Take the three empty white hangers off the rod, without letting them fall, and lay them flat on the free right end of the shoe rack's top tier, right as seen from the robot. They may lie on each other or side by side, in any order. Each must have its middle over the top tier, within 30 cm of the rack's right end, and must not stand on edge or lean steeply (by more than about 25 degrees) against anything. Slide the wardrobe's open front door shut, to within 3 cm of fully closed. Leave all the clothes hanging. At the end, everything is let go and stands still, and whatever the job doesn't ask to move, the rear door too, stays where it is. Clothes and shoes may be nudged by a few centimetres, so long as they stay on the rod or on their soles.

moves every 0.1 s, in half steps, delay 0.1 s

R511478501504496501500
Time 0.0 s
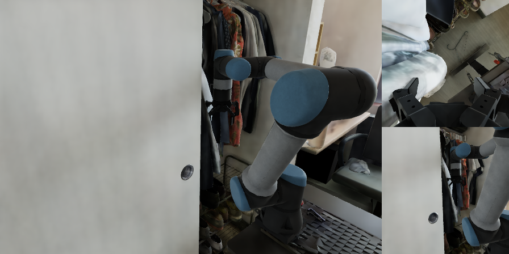C522 R532602498500600499600500498085

R522456505509492504500
R543416508518484506491
R554392511523480509491
R565370512527474510484
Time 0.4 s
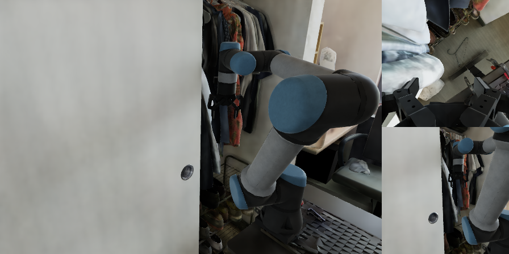C522 R537592499497600506600502505080

R567366514527474510492
R568362522527474510486
R566362531527474510493
R559364545529474509488
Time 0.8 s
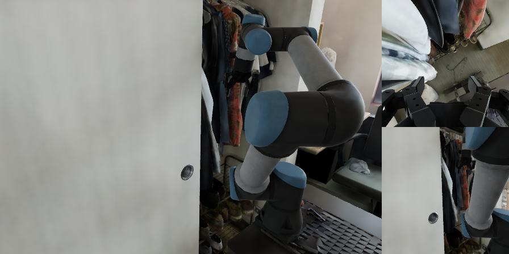C522 R549566503489597523597506522065

R557366552529474509495
R550370566527476510490
R548374574525476510495
R544378584525476510490
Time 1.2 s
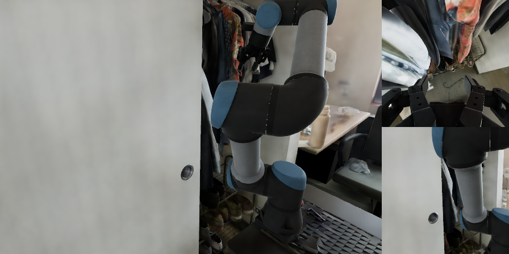C522 R560538515477589539591506541051

R545378586525476510495
R543380588525476510491
R543380588525476510500
R536386594523478509492
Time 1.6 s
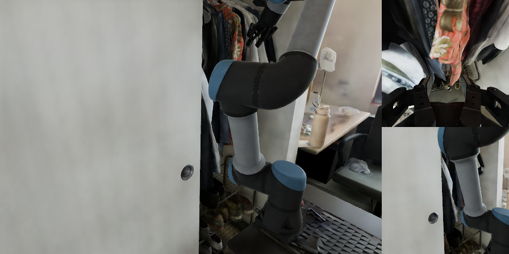C522 R568515531465580549583503555042

R530392602521480509500
R510412613515484509500
R496428621512488507500
R481452612506492507500
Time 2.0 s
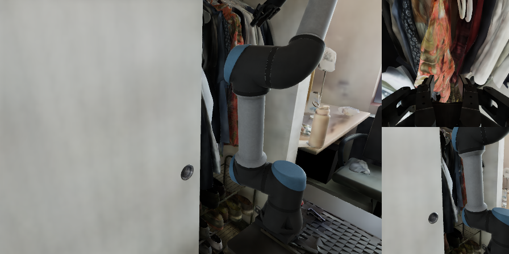C522 R571497551456572553577500564038

R481464602505494505500
R484478574
R487484555
R494494526
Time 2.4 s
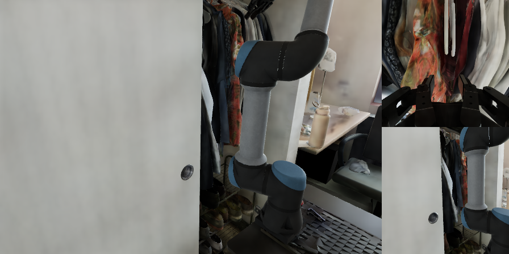C522 R568492565453570554575499566038

R497500511
hold
hold
R487510516498500499500
R477518531493500498500
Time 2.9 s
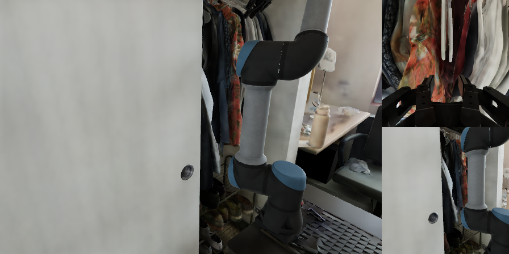C522 R568491567453570554575499566038

R464526544490500494500
R463526549490500492500
R459522548492500494500
R462518547495500495500
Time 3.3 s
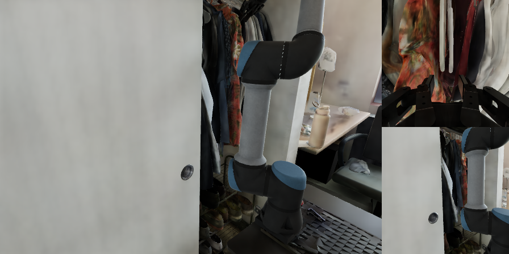C522 R561495576456575550575500566038

R466514538495500497491
R473512534497500497491
R484508519498500499462
R494506510498500500470
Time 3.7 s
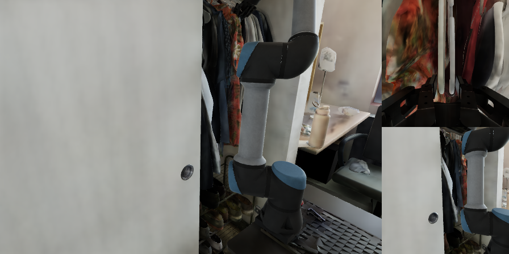C522 R555497582458576549575500566028

R500502502498500500472
R500502502500500500487
R500504502500500500488
R500504500500500500488
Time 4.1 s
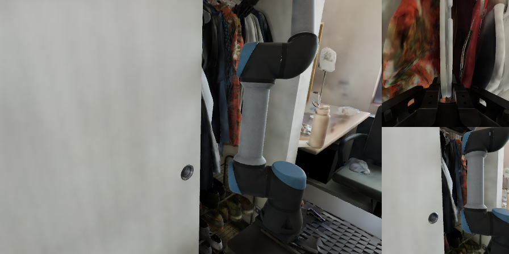C522 R555497582458576549575500566012

R500502500498500500488
hold
hold
hold
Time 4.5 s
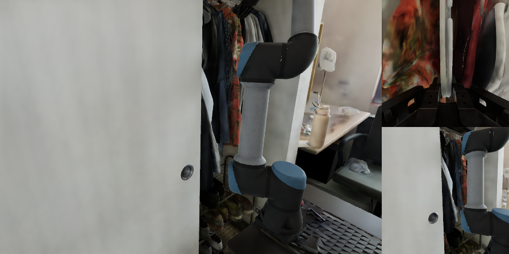C522 R555497582457577548575500566012

hold
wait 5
R495494503502500501490
R492486508505500503490
R492482510505500505490
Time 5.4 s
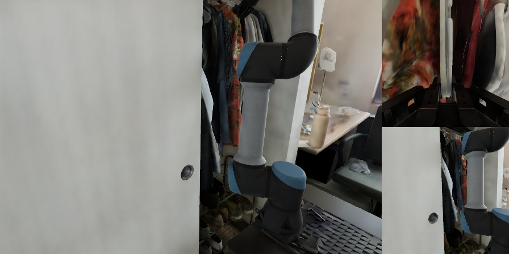C522 R555497582457576549575500566012

R494484508505500505490
R498486500505500505490
R503486495505500505490
R513484484
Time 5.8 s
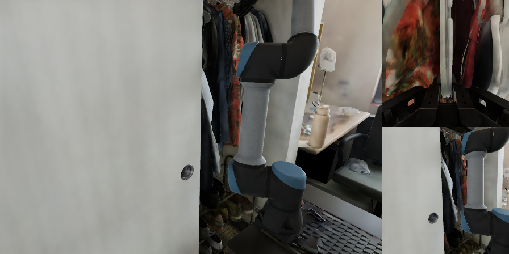C522 R554494583455573551575501566012

R517482479
R530484463
R540484453
R555488432
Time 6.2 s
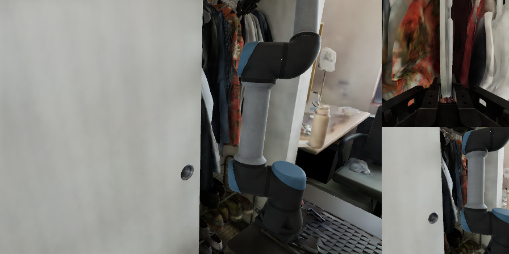C522 R560493578454573551575501566012

R563492422
R580498407
R588500401
R591504404
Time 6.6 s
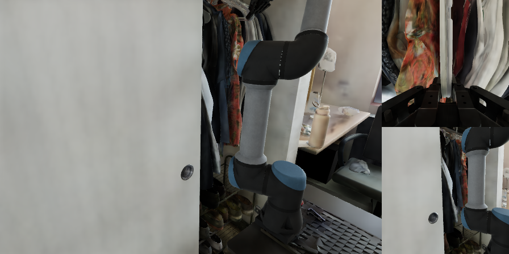C522 R574493562454573551575501566012

R584506415501500498490
R563506439
R546504455
R521500478
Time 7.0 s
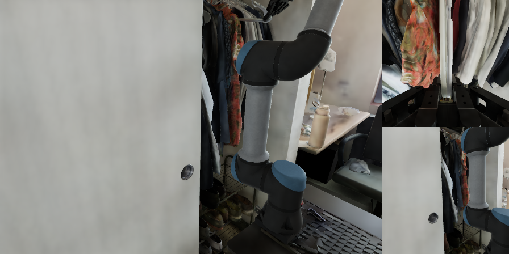C522 R586494551455573551575500566012

R508498490
R498496499
R498496499
R498496499
R498496499
hold
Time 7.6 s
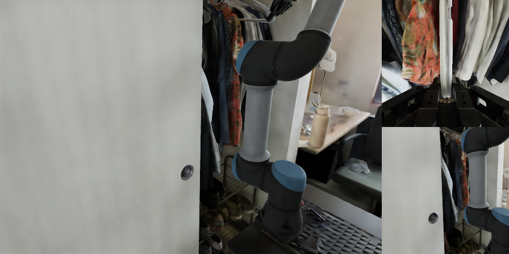C522 R588495549455573551575500566012

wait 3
R518500481498500499490
R533502461495500495490
R566506425490500492490
R585510404489500490490
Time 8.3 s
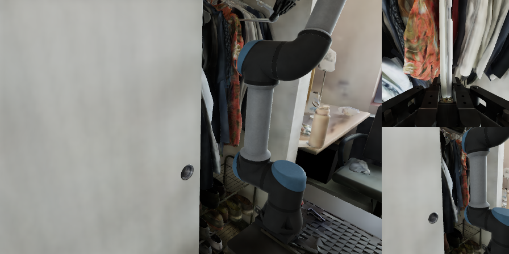C522 R591494544456575550575500566012

R603522387486498487490
R605534385484496486490
R607546384482494486490
R605550385484494486490
